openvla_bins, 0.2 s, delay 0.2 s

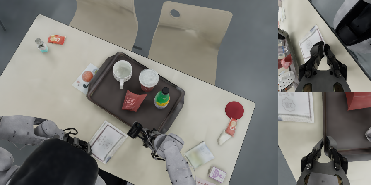R 25 198 1481, -42 -9 90, 54 -82 17, 9. L -233 279 1492, 68 46 58, -73 52 44, 0. Camera 1530, 0 -22 -98

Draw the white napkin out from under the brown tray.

128 128 128 128 128 128 0 126 126 120 128 127 128 0
